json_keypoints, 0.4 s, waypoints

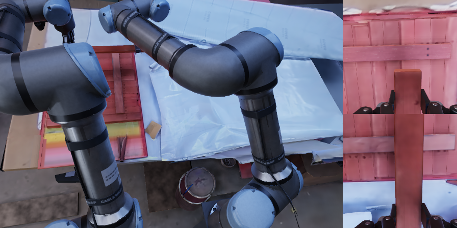R 736 -12 159, 1 1 -100, 100 -2 1, 35. L 741 257 165, 1 1 -100, 100 -2 1, 36. Camera -73 47 908, 51 -17 -84, -17 -98 9
{"right": {"points": [735.0, -12.2, 278.6, 708.3, -11.1, 158.4, 763.6, -12.2, 158.9]}, "left": {"points": [739.7, 256.2, 284.8, 768.6, 256.9, 165.0, 713.1, 257.9, 164.5]}}

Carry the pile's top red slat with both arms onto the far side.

{"right": {"points": [758.8, 47.3, 238.9, 749.6, 51.3, 118.9, 769.6, 51.3, 119.0]}, "left": {"points": [759.5, 315.1, 250.8, 769.8, 320.2, 130.9, 749.8, 320.1, 130.9]}}
